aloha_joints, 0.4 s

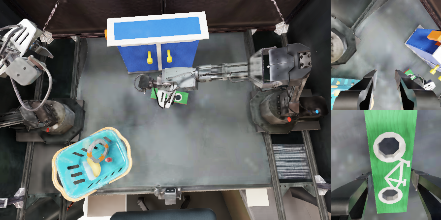R joints -8 28 -5 -5 68 6, 82 -12 54, 7 -4 -100, 97 -23 8, 50. L joints 36 -44 16 3 103 83, 106 347 340, 17 -20 -96, 64 -72 26, 27. Camera -182 14 814, 25 -1 -97, -5 -100 -1
[0.624, -0.769, 0.273, 0.044, 1.797, 1.451, 0.42, -0.141, 0.482, -0.088, -0.087, 1.188, 0.113, 0.77]

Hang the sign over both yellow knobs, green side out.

[0.624, -0.769, 0.273, 0.044, 1.797, 1.451, 0.42, 0.006, 0.455, -0.127, -0.416, 1.281, 0.301, 0.59]
